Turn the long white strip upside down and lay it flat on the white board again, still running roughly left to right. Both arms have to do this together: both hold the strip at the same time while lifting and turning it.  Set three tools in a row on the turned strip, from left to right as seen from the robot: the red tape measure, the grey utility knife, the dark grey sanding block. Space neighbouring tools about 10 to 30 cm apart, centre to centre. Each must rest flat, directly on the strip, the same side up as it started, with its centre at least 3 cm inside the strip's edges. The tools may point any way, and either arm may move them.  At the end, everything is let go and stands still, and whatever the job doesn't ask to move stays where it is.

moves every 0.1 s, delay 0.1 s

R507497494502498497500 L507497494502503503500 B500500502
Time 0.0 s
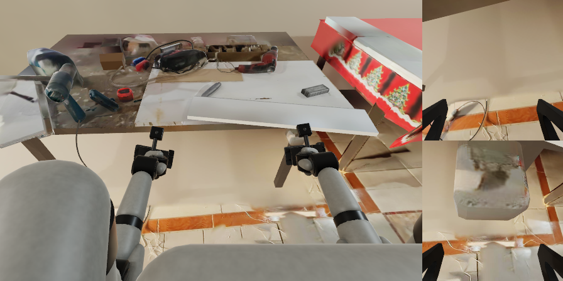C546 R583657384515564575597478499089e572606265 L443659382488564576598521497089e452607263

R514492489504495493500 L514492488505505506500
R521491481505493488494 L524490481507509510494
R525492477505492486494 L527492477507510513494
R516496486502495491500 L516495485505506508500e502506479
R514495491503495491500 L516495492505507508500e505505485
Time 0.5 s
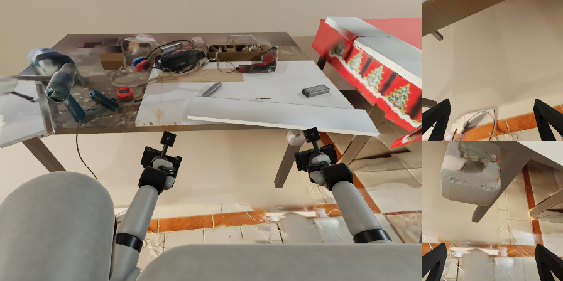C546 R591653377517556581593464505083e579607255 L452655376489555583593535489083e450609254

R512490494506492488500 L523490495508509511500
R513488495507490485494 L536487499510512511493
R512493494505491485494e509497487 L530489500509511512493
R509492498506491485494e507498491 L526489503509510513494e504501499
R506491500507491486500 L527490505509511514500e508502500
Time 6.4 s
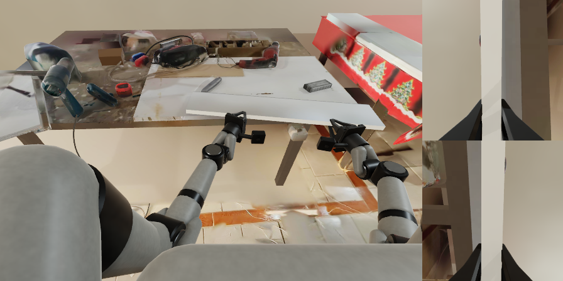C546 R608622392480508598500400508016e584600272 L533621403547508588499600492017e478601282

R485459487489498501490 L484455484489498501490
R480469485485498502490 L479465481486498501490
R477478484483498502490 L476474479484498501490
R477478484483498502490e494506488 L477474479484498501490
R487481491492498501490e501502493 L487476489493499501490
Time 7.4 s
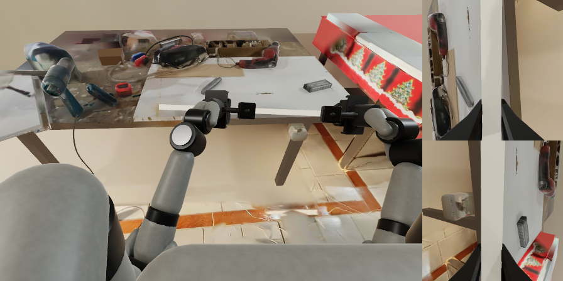C546 R590602377472559576504422562016e575608262 L514602383540559570496578437017e468608268

R477477488484497501490e517491507 L475472484485497501490
R477477489485497500490e526488507 L476472485485497500490
R478477489484497500490 L477474485485497500490
R478480489484497499490 L478477485485498499490e465477522
R478481489484497499490 L477478486485498499490e423450526
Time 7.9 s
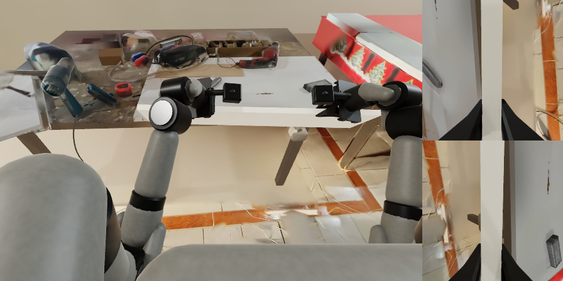C546 R578596370467580550503448585016e584602267 L502595373536580548498552414017e460602274

R478483488483497498490e569440508 L477479485484498501490
R479484489483497498490e554435515 L476478486485498503490
R481484490485497498490 L478480488486499502490
R484486492487497499490 L481483489488499502490
R488489494490497499490e514458514 L486486492491499501490
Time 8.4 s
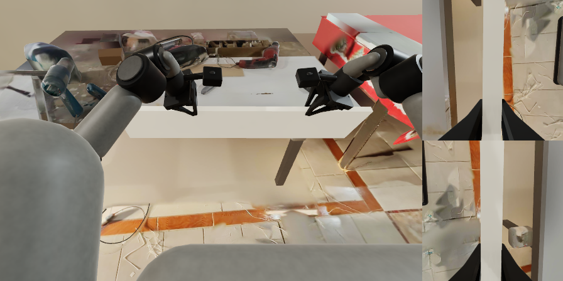C546 R567591364465592520500478598016e610577272 L491590364535591520502521402017e431577282

R490489495492498499490e510463511 L489487495493499501490
R491490496494498499490 L491489496495499501490
R492491497495498499490 L491488498496499501490
R493493497495499500490e503477507 L492489499497499500490e492476501
R494492497496499500490e503476506 L493490499497499500490
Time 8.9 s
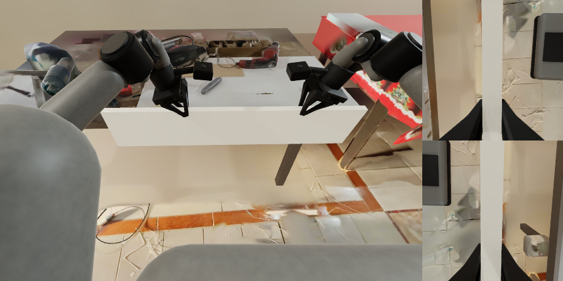C546 R562589361466594505497494600016e613563278 L486588360534594507503506400017e424563284

R496491499 L496491501
R496493499498499500490 L495491502499499501490e495479501
R494495497496499500490e501480505 L494492500498499501490e494474500
R492494498497499501490e501476505 L493489500498499501490
R497490501 L496489504
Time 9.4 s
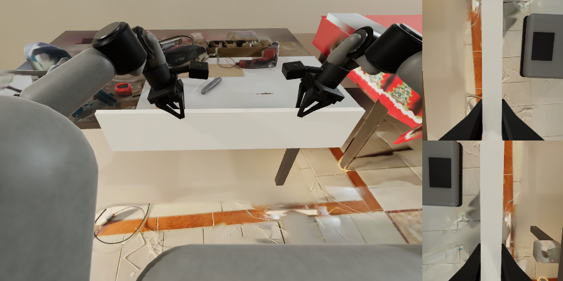C546 R560589359466594497497502600016e614555280 L483587357534594500504498400017e422555283

R499492501 L499491505
R499496500 L499494504
R499496500 L499494503
R499496500 L499494503
R498496500 L499494504
R499497500 L498495503
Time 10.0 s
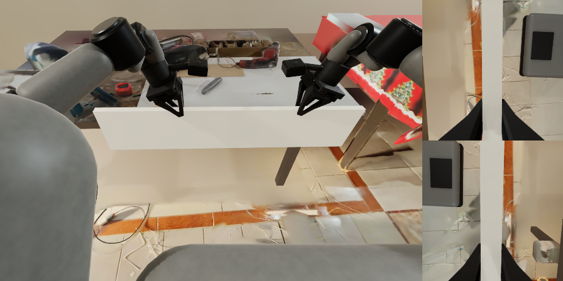C546 R560587360466594497497502600016e614552280 L483586357534594500503498400017e421554284

L499496502
L499497502
L499498502
L499499502
hold
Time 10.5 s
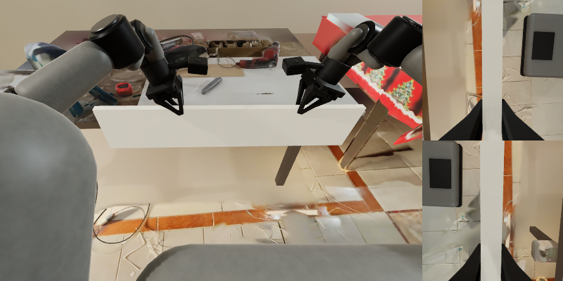C546 R560587360465594498497501600016e614551280 L483585358534594500503499400017e421553284

hold
B505500500
B510500500
B515500500
B518500500
B519500500
B519500500
B519500500
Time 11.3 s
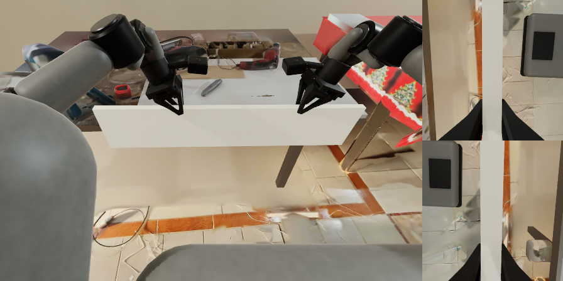C546 R557584361465594497495501600016e613549282 L481582358534594501505499400017e420551282

B519500500
B519500500
B519500500
B519500500
B519499500
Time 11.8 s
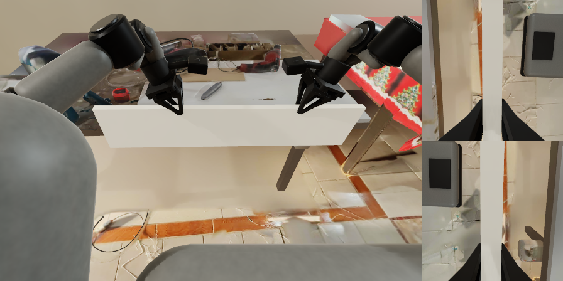C546 R559584360465594498496501600016e614549281 L482583358534594501504499400017e421551283

B519499500
B519499500
B519499500
B519499500
B519499500
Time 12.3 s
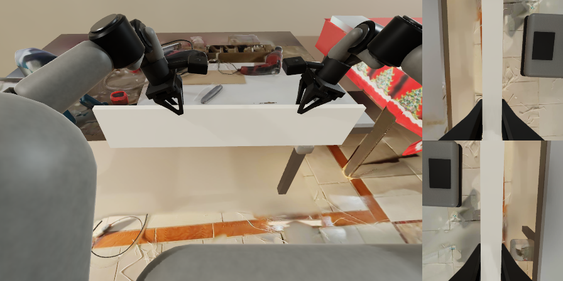C545 R558584361465594498496501600016e613549282 L482582359534594501504499400017e421551284

B519499500
B519499500
B519499500
B519499500
B519499500
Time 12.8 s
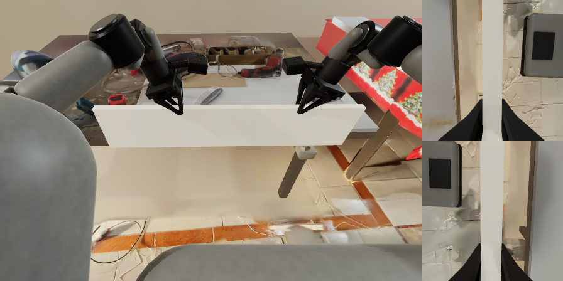C546 R558585361465594498496501600016e613549282 L481583359534594501504499400017e420551284

B519499500
B519499500
B519499500
B519499500
B519499500
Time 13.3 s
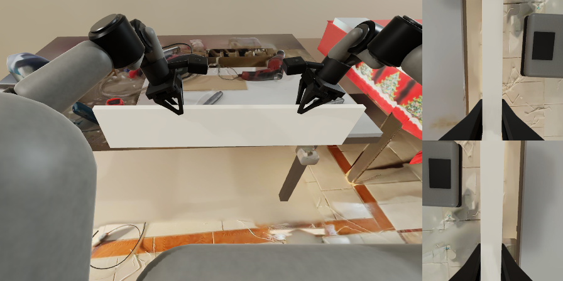C545 R558583361465594498495501600016e613548282 L482581358534594501505499400017e421550283

B519499500
B519499500
B519499500
B519498500
B519498500
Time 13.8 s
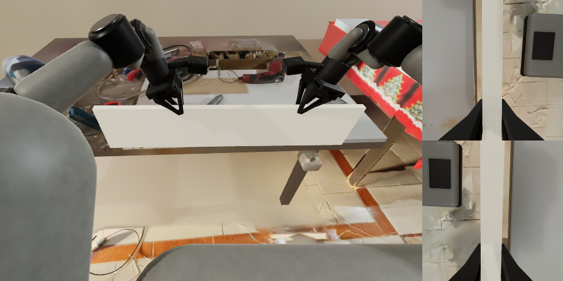C546 R556585360465594498495501600016e611550281 L480583357534594501505499400017e419552282

B519498500
B519499500
B519499500
B519499500
B519499500
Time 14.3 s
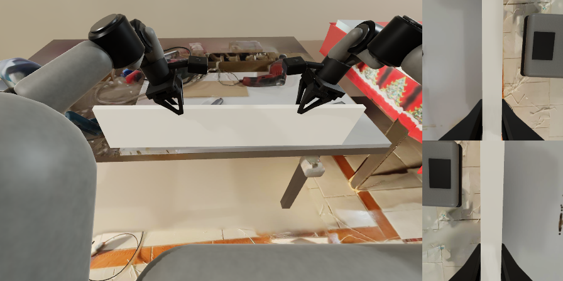C545 R557585360465594498496501600016e612550281 L481584358534594501505499400017e420552283

B520499500
B520499500
B520499500
B519498500
B519498500
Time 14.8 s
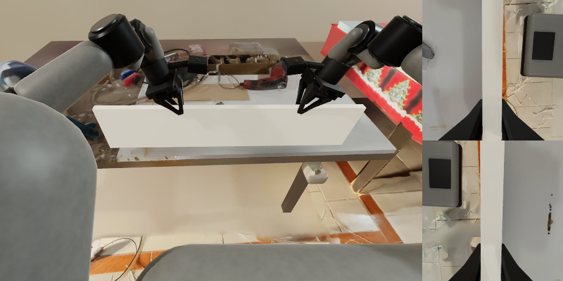C546 R552585360465594498497501600016e607550280 L476584358534594500503499400017e414552284

B519498500
B519499500
B519499500
B519499500
B519499500
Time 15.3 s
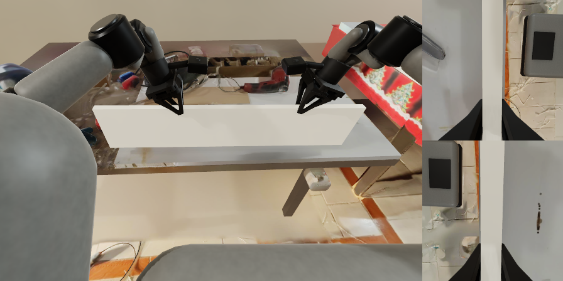C546 R556584360465594497495501600016e612549281 L480583357534594501506499400017e420551281

B519499500
B519499500
B519499500
B519499500
B519498500
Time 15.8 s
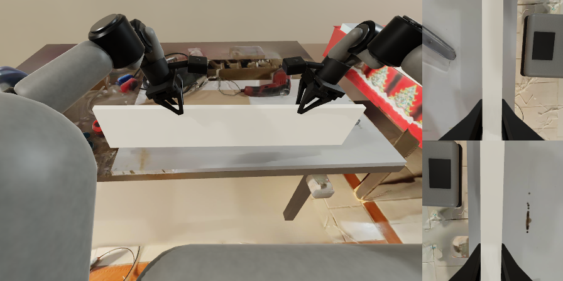C545 R554586359465594498496501600016e609551280 L478585357534594501504499400017e416553283

B519498500
B519498500
B519499500
B519499500
B519499500
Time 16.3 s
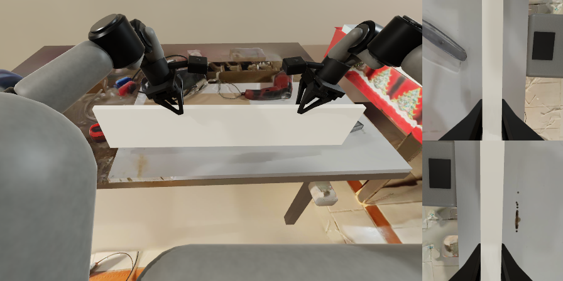C546 R558586359465594498496501600016e613550280 L482584357534594501504499400017e421552282

B519499500
B519499500
B519499500
B519499500
B519499500
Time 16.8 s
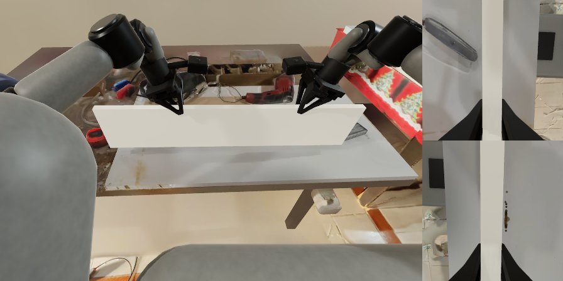C546 R558585359465594498496501600016e613550280 L482584357534594501504499400017e420552283

B519498500
B519498500
B519498500
B519499500
B519499500
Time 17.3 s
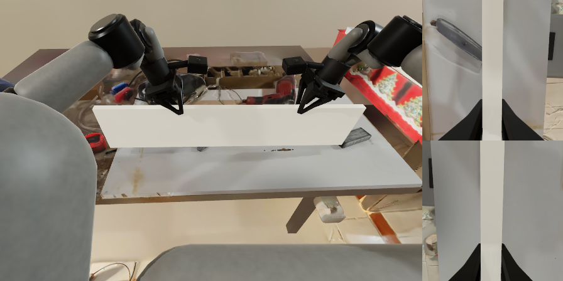C545 R559582360465594498496501600016e614547281 L483580358534594501504499400017e421549284

B519499500
B519499500
B520499500
B520499500
B520499500
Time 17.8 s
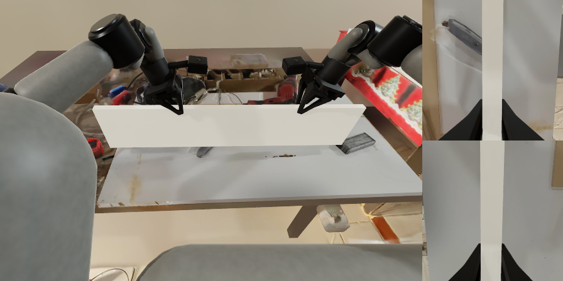C546 R556583359465594498496501600016e611548280 L480582357534594501504499400017e418550283

B519498500
B519498500
B519498500
B519499500
B519499500
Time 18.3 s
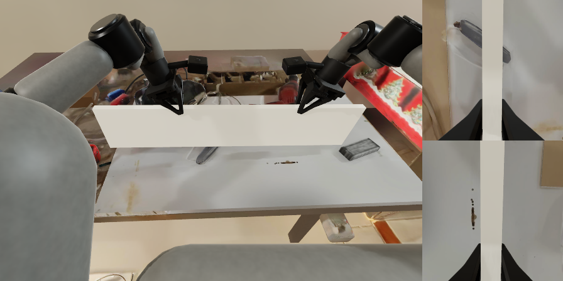C546 R557585359465594498497501600016e611550280 L480583358534594501504499400017e419552283

B519499500
B519499500
B519499500
B519499500
B519499500
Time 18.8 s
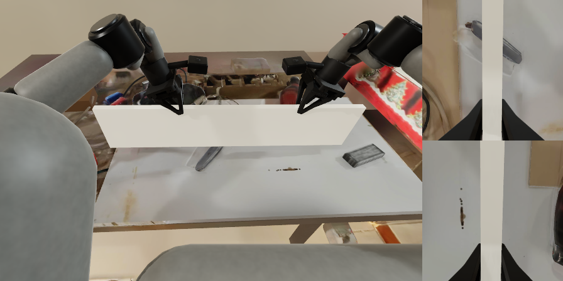C546 R554587362465594498497501600016e609552282 L478585360534594501504499400017e416554285

B519499500
B519498500
B519498500
B519498500
B519499500
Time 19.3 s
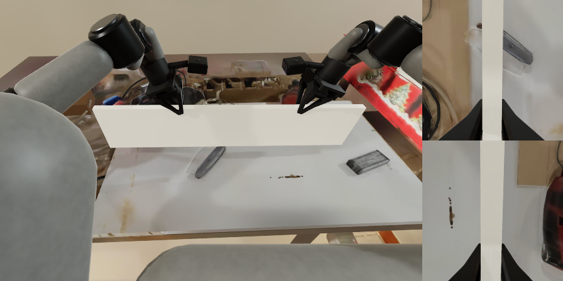C546 R555587356465594498497501600016e609552276 L479586354534594501504499400017e417554279

B519499500
B519499500
B519499500
B519499500
B519499500
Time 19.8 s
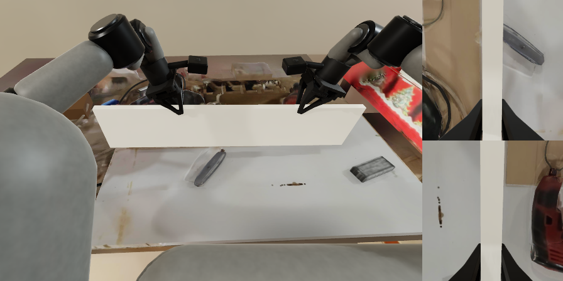C545 R558587363465594498497501600016e612552283 L481586361534594501504499400017e420554287

B519499500
B519499500
B519498500
B519498500
B519498500
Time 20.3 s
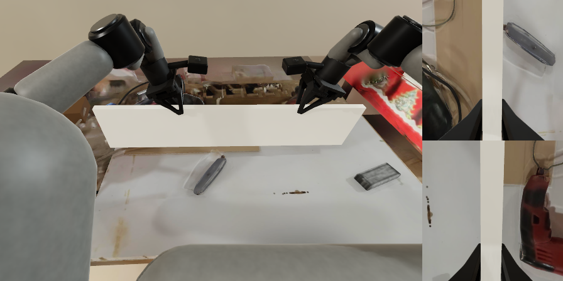C546 R555586358465594498496501600016e609551278 L478585356534594501504499400017e417553282

B519499500
B519499500
B519499500
B519499500
B520499500
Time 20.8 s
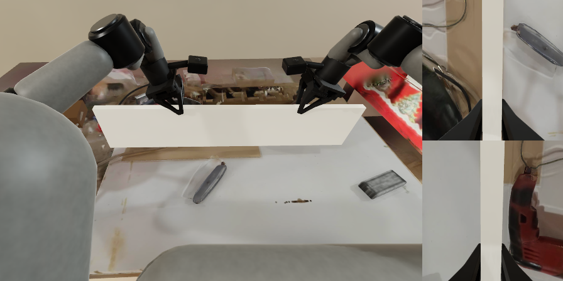C545 R559586360465594498496501600016e614551280 L483584358534594501504499400017e422553283

B515499500
B510499500
hold
hold
hold
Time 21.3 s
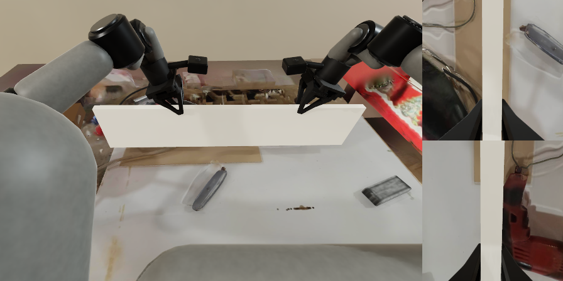C545 R555584361465594498495501600016e611549282 L479583359534594501505499400017e418551283

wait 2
R500502489495500499490 L500502489496500499490
R500504479490500499490 L500503479491500499490
R499505467485499500490 L500505466485500499490e493479493
R500507462483500500490e507473491 L500506461483500500490e492473492
R500504470487500500490e505473493 L499503471488501500490
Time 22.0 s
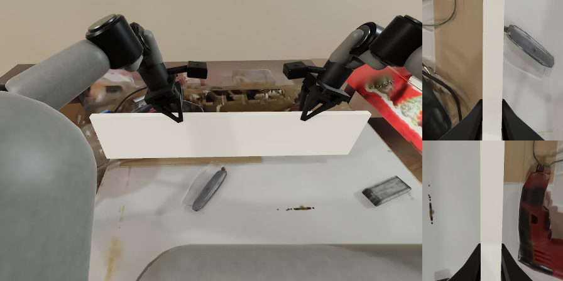C545 R555586352466593485495515599016e612546281 L479584350535593489506486401017e416548282

R501501474489500499490 L500502473489501500490
R500502468486500499490 L500503466485501499490
R499504469486500500490 L500504468486501499490e496479493
R500503470486500500490 L500504468486501499490e497479493
R501501467485500500490e497473494 L501503465485501499490
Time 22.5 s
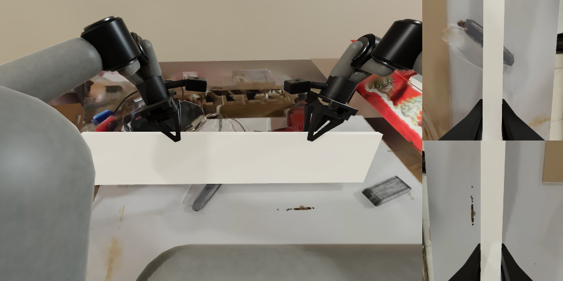C545 R555588338468588465495536593016e613535277 L479586336536588470505466406017e414539279

R500501473488500500490 L500504469486501499490
R500501474488500500490 L500504469486500499490
R499502467484500500490 L500505462483500499490e500483494
R499501473487500500490 L500505467484500499490e501483495
R499502479488500500490 L499506473485500499490
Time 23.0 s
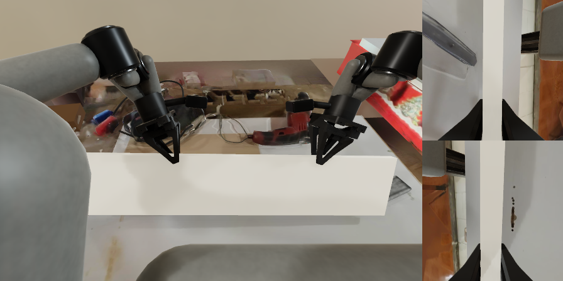C545 R556590321469577444496558582016e611524275 L480588320537579450505445416017e414533276

R498506476485500499490 L499509470482500498490
R499515473481500499490 L500520466477500498490
R499517484484500499490 L500521475480500498490
R498509495491500500490 L500512487487500498490
R498508500493500500490 L500510492489500499490
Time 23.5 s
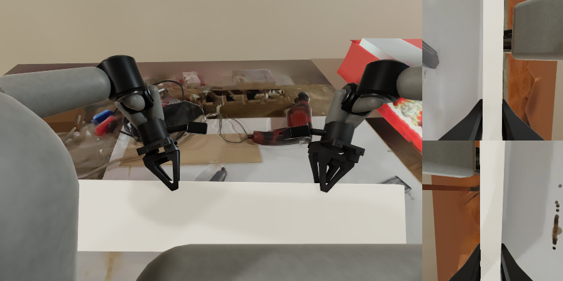C545 R556597309469560426497577564016e604518280 L480596309537563432504426433017e416530278

R499511499492500500490 L501513492489500499490
R498511499492500499490 L501514491489500498490
R498508501494500499490 L500511492491500498490
R498505502496500500490 L500507493492500499490
R498504501496500500490 L501505492493500499490
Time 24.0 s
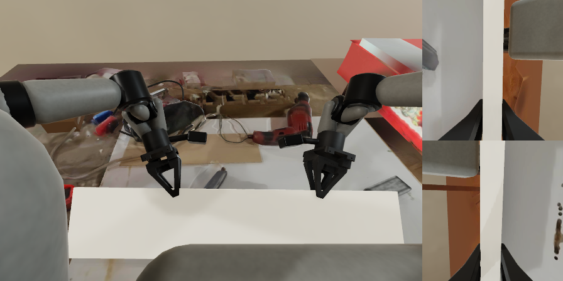C545 R556603309469552420497583555017e598518286 L480601309537555426503419442017e420529282

R499504500496500500490 L501505491493500498490
R498504500496500499490 L501506491492499498490
R498505500496500499490 L500507491492499498490
R499504501496500500490 L501505492492500498490e508497506
R499502501 L501502492494500499490e506496504
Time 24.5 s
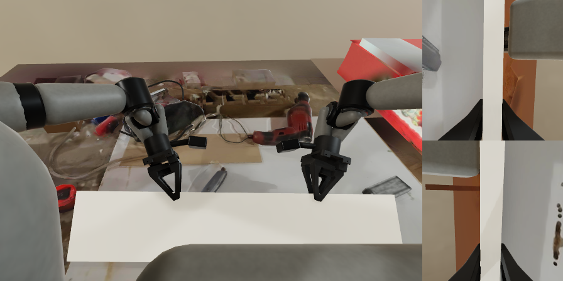C545 R556606308470547417497586550017e594518290 L480605308538551423503416446017e422530285

R499500502 L501499493496500499490
L501499494496499498490
L501500493496499498490
L501499493496499499490
L501499493496500499490
L501499494497500499490
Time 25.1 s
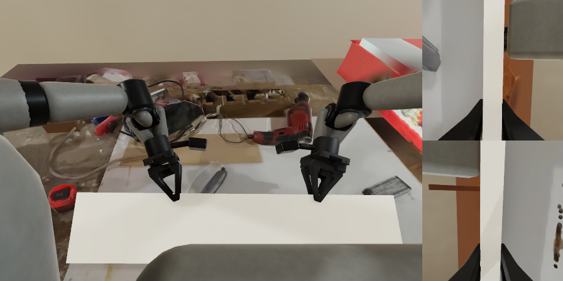C545 R556606308470546416497587549017e591517291 L480605308538550422503415447017e424528286

L501500495
L501500496
L500500498
L500500498
hold
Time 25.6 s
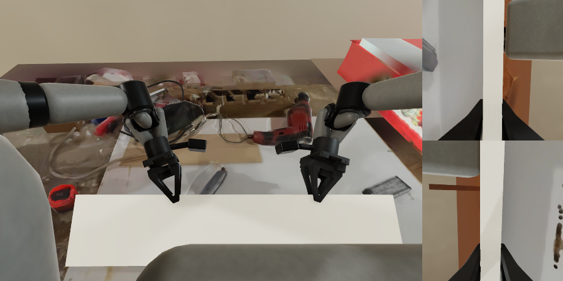C545 R556606308470546416497587549017e591518292 L480605307538549421503414449017e424529286

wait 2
R499501502500500500507 L500503498499500499507
R499502504 L499507497
R498504503 L499509497
R499506501 L499510498e505497503
R500508498 L499511498e506496504
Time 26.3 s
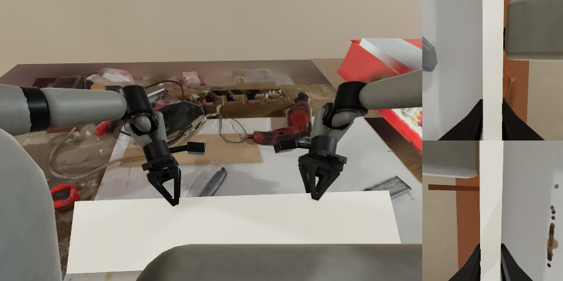C545 R555607310470546416497587549016e590518293 L479607306539546421503413451017e424530286

R500510498 L501511501
R501512499 L500514501503501501500
R501515499e494502505 L501516500503501501500
R501518498e493503505 L501519499503501501500
R500519499503499499500 L500520498502501501507e506503506
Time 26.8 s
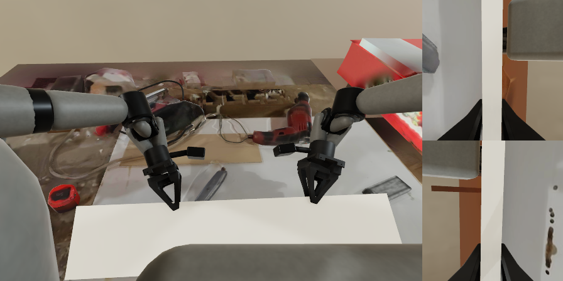C545 R555610309469543415497589546017e589520294 L479610305540545420502413451018e425529287

R500515501504500499507 L499516499502501501500e507499505
R501514500503500499500 L500515499503502502508
R501514500503500499507 L499514501504502502500
R501514500503500499500 L500515500503502501500
R501514500504499499500 L500515498
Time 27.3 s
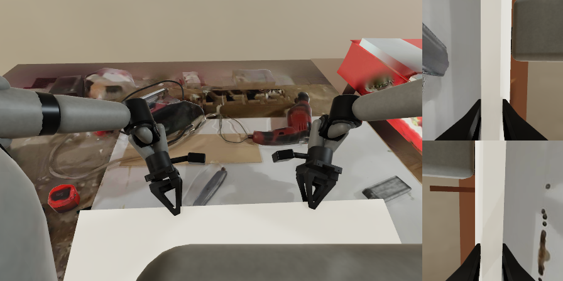C545 R555614308469543415497589546019e588522295 L480614304540545420502413452020e427530288

R501515500503499499500e494502504 L500516498503501501500
R501515500503499499508e493502504 L499516499503501501500e506501505
R500511502504499499500 L499512501503501501508e506499505
R501507504504500499500 L498507504504502502500
R502505504504500499500 L499506505504502502500
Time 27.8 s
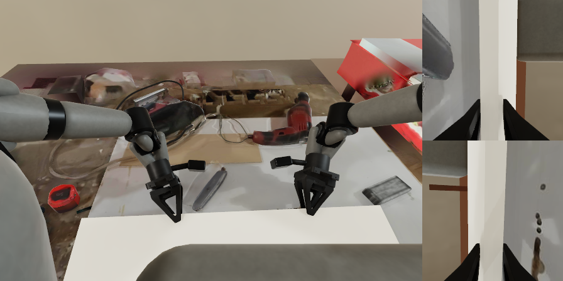C545 R555618306469542415496589545021e587524296 L480618302541543420502412453021e428531289

R502505504504500499500 L499506505504502502500
R502505504504500499500 L499506505504501502500
R502505504504500499500 L499506505504501501500
R502504503503500499500 L499505504503501501500
R502503501 L499504503
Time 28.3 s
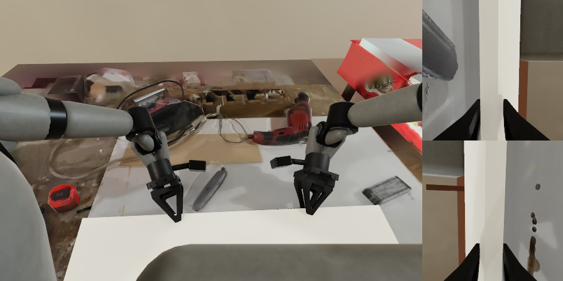C545 R555618307469544416496588547021e587524296 L480619302540545420502412452022e428531290

R502502501 L499503503
R502502500 L499502502
R501501500 L499502502
L499502502
L499501501
L499501501
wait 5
R500499499500501500514 L499499500501500500514
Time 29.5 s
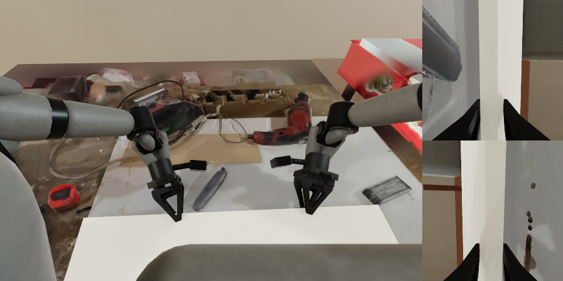C545 R555619307470546416497587549021e587523296 L480619303539546420502413451022e428531290

R500497499501500500507 L499497500502500500507
R500495499503500500516 L502492497501500500516
R500494501505500501511 L502491497502500499511
R501492505510501501518 L503488499507501499518
R501490508514501501512 L501487501512500500513
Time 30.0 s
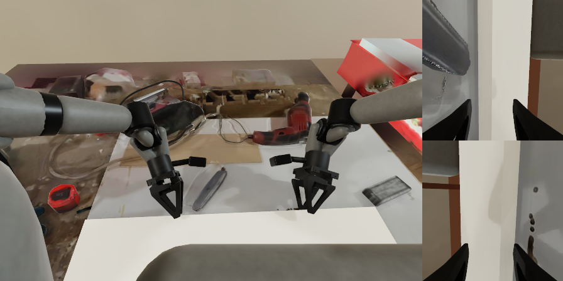C545 R554617308471551419496584555044e588520294 L479619306538555425504419442044e427528288

R502486505517501501510 L502480498514500499511
R503483501518502501505 L501478493514500499505
R503480500519502501507 L501477491515500500506
R503480501520502501505 L501477491515499500505
R510484502518500500505 L492479493514497501505
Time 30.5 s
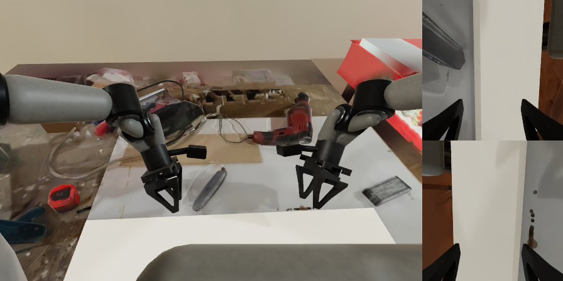C545 R554609309469573439494563578059e593507283 L479610308536577447504442419059e422517277

R518487504516498500500 L483483495513495503500
R527493507512497500500 L473488498510493505500
R530497508509497499500 L468492500508492506500
R525500506506498499500 L475496498505493504500
R526500504505498499500e513506485 L477496497505493504500
